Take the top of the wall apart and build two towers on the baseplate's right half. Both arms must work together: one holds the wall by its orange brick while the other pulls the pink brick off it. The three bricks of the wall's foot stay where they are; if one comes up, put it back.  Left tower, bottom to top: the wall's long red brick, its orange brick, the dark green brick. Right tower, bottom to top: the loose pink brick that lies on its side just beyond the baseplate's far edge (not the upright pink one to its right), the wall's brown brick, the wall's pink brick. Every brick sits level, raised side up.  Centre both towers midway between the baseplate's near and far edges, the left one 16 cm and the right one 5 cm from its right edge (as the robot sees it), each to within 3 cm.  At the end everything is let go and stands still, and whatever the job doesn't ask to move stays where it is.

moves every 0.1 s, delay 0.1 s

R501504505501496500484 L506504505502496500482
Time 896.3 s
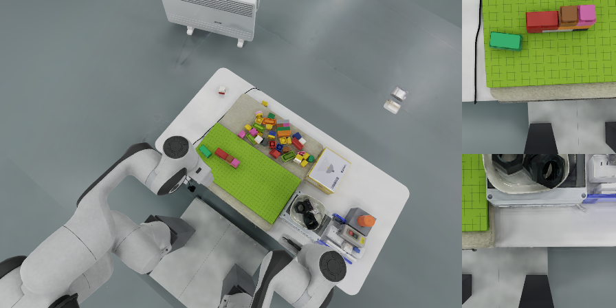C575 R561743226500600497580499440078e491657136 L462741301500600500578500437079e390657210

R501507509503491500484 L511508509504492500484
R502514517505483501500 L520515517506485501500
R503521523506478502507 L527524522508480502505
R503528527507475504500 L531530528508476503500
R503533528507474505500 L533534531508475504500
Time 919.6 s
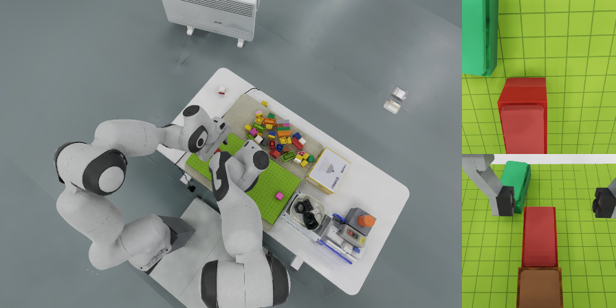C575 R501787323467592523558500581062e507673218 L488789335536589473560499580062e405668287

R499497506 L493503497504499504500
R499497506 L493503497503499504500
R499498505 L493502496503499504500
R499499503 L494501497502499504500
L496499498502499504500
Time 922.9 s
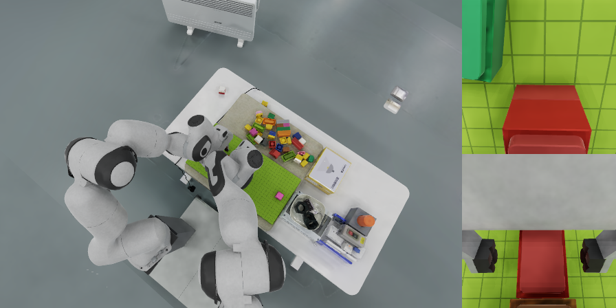C575 R496796326467592523559501581051e506679223 L489799331534591475558501581054e409671291

R501500501501500499460 L500500503503500500460
R501500501501500499460 L500500502502500500460
R501500501501499499463 L499500502502500500463
R501501500501499500470 L499501501502501500469
R501501500501499500470 L499501501501500500469
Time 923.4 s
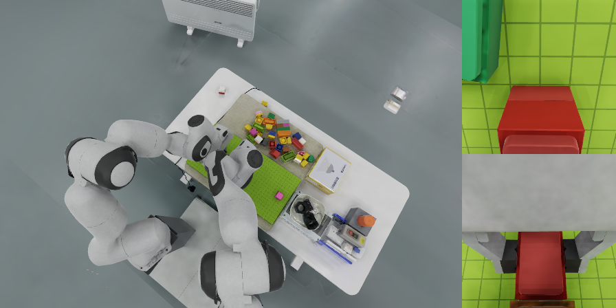C575 R496795326467592523559501581031e506679223 L490799331534591477558500581031e409671292

R501501500500499500470 L499501500501500500469
R501498500 L499502500
R502496500 L499504501
R501492500 L499504501
R501488501 L499504501
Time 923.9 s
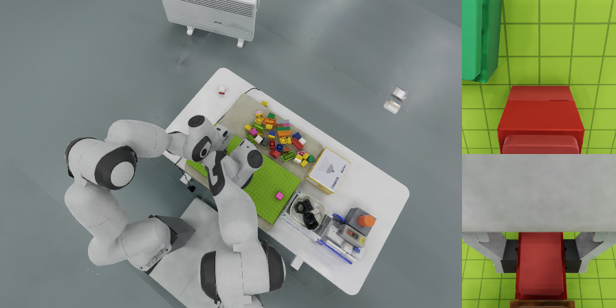C575 R496795326467592523558500581031e506678223 L490799331533591477558499581031e409671292

R501479501 L500502501496500495490
R501471501 L500501500493500490490
R507458496 L500498500489500484490
R513447491 L500496499485501480490
R513454488 L501496498487501483490
R522469475 L501496499487501484490
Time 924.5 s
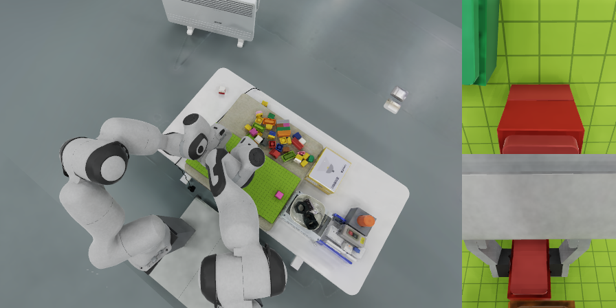C575 R498787329466590526558498581031e507676221 L489798332542586473558498582031e402674294

R530486464496500498490 L502496498487501484490
R537498456496500498490 L503496498487501484490
R542501453496499498490 L502495498487501484490
R543499453497498499490 L502495498487501484490
R541495455 L502495498488501485490
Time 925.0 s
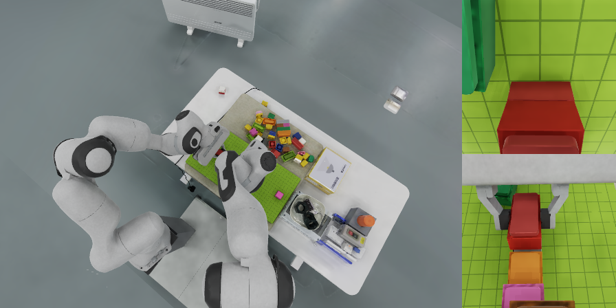C575 R511785321468591525559499581031e511670215 L488796332555575463557498582031e390681298

R538493456 L502494498490501488490
R536493456 L502494499493501491490
R534493456 L502493499494501493490
R534493456 L502490499496501495490
R534494455 L501487499497502496490
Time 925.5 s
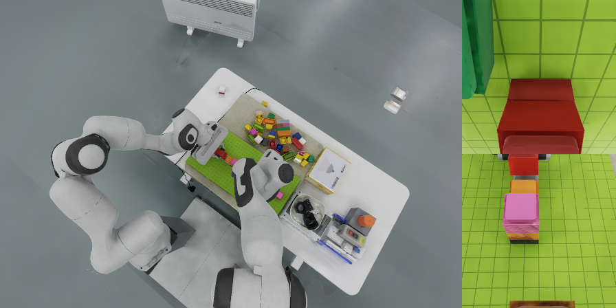C575 R525786311469592525559498581031e516667211 L488795333559570460557499582031e385685299

R533494456 L501485499497502497490
R533494456 L502477498497502497490
R533494456 L505470496498501497490
R532495457 L506466495498501498490
R531499457 L514466487499501500490
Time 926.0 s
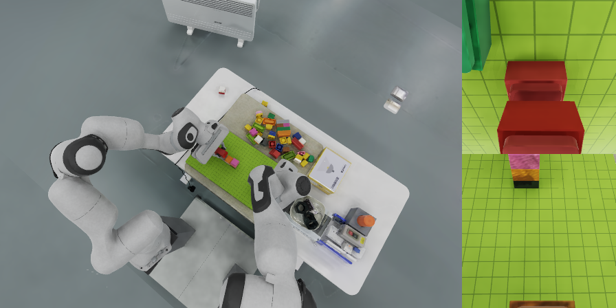C575 R540788301470592524559498581031e521665207 L489792333561568459557498582031e385684298

R530503458499500503490 L520469478500502504490
R527506459499500503490 L525472471501502506490
R520508464499499503490 L530481466503501509490
R514509470499499503490 L533491465505500512490
R510510475499499503490 L535498465506500513490
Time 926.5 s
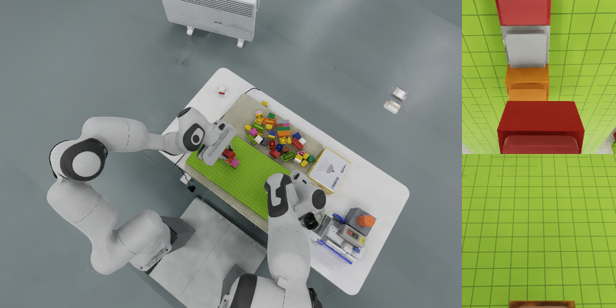C575 R553792290470592524559498581031e525664205 L499782327560569460558497582031e389679295

R504507481 L524499474505500511490
R501508486 L523500475506500511490
R499510489 L523502477506500511490
R498512490 L527504474506499512490
R498510491 L520502479505499510490
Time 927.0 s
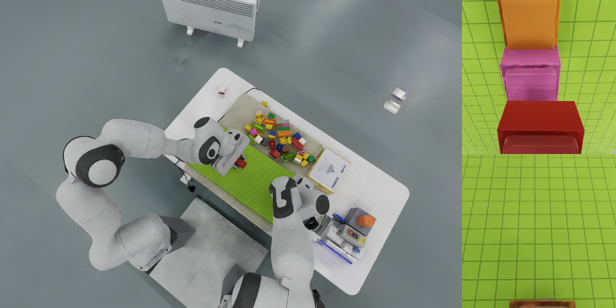C575 R555795286469592524559499581031e527665205 L513783316552578464559498581031e404673293

R499508492 L522505479506499510490
R499506493 L523508480507499510490
R500505494 L527512478507499511490
R500504495 L521507483505500509490
R500503495 L524507484506500509490
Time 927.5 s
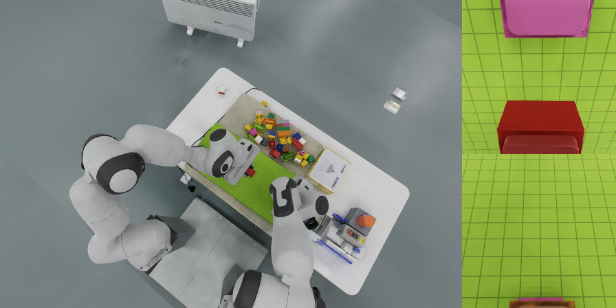C575 R555797285468592524558499581031e527666206 L521788308545584469558499581031e418671291

R499502496 L525508487507500509490
R499502496 L525510487507500509490
R499502496 L523508488506500508490
R499502496 L519508490505500506490
R499501496 L514507495504500505490
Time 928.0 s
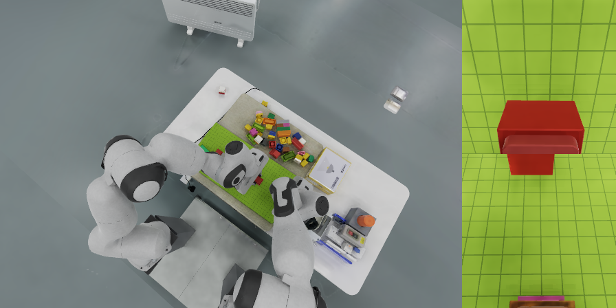C575 R555797285468592524558500581031e527666207 L530794300538589474558499581031e432672288

R499501497 L510507498504500504490
R498500497 L508507499503500503490
R498499498 L507504500
R498499499 L506504501
R499498499 L506504502
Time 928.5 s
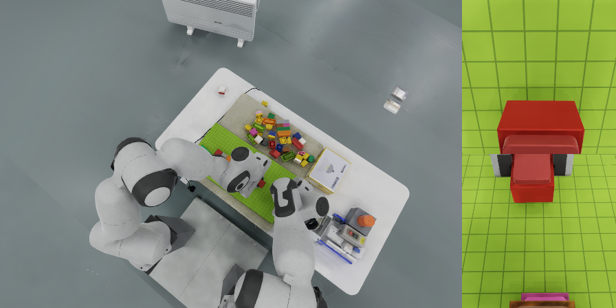C575 R555798284467592523558500581031e528666207 L533798298534591477558498581031e439673286

R499498499 L506506502
R500498499 L507507501
R500498499 L507508501
R500498500 L508508501
R500498500 L508505501
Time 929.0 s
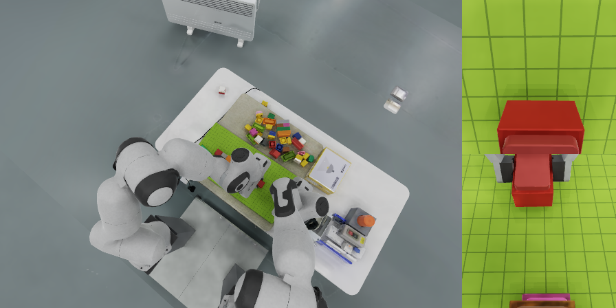C575 R555798284467592523558500581031e528666207 L532800298534591478558498581031e440673286

R500498500 L508503501
R500498500 L508501502
R500498500 L507500502
R500498500 L507500502
R500498500 L507500502
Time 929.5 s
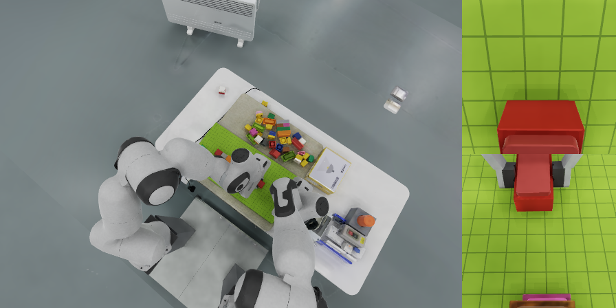C575 R555798284467592523558500581031e528666207 L533801298534591478558498582031e441674287

R500498500 L506500501
R500498500 L504500500
R500498500
hold
hold
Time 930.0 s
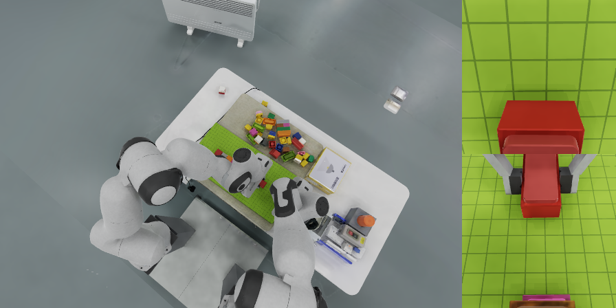C575 R555797284467591523558500581031e528666206 L535801298534591478558498581031e442675287

hold
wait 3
R500502501 L500500502
R499504503 L501501503
R499504503 L501501503
R499507503 L501504502
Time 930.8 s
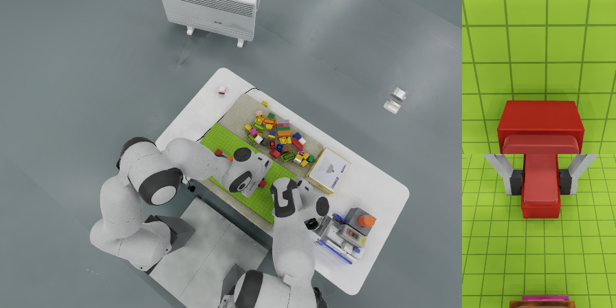C575 R555797284467591523558500581031e528666206 L534801299534591478558499581031e442675287

R499509503 L501506501
R499510503 L501507500
R499512503 L502508500
R499512504500502500490 L503506500500497500490
R499512504500505499490 L503505500500494500490
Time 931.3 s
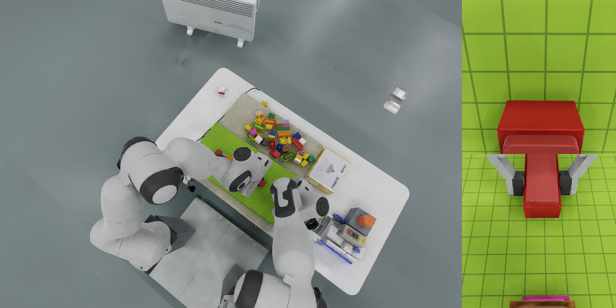C575 R555797284467591524559500581031e528666206 L534803299533591477558499582031e442676288

R500511504500499499490 L503504500500500500490
R500510504500491498490 L502503500501508499490
R501510505500497498490 L502503500501503499490
R501509506499505499490 L502503502501495499490
R501509506499501499490 L502503501500499499490
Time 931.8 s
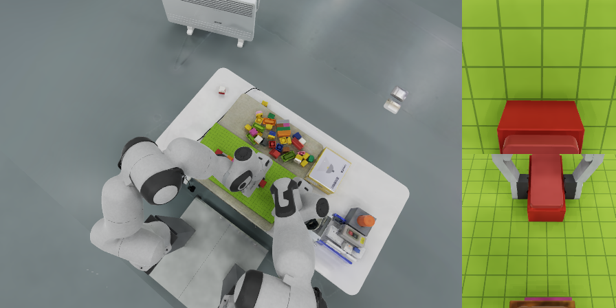C575 R554797284466591524558500581031e528666206 L535803299533592477558500582031e443676288

R502509506499495499490 L502502500500505499490
R501510506499497498490 L501503500501504499490
R502510506499499499490 L501503501501501499490
R502510506 L501503501
R502510506 L501503501
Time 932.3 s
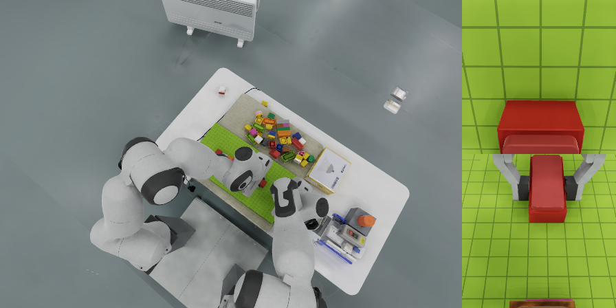C575 R554797284466591524558500582031e528666206 L535803299533592477558500582031e443676288

R502510506 L501503501
R502510506 L501503501
R503510506 L501503501
R504508506 L501502501
R504506505 L501502501
R503504503 L501502501
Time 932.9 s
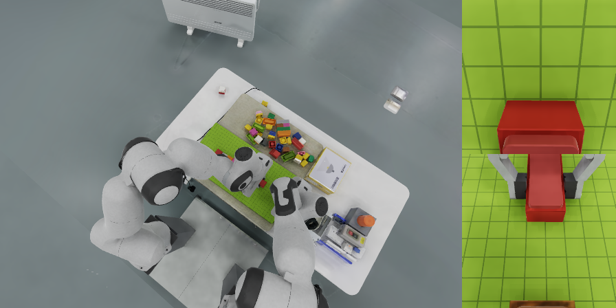C575 R554799285466591524558500582031e529667208 L535803299533592477558500581031e443676287

R501503501 L501502501
L501502501
L501502501
L500502500
L500502500
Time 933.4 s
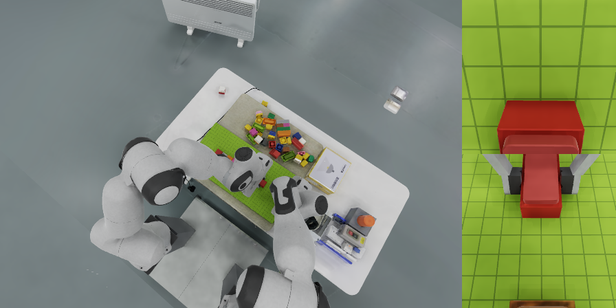C575 R555800286467591523558500582031e529668209 L535803299533592477558499582031e443676287

L500502500
R500501500500502499490 L500506500500498499490
R500503500500503500490 L500509500500496499490
R500504499500503500490 L499509500500496499490
R499505498500500500490 L498512499499499499490
R499507496500497500490 L497514498499502500490
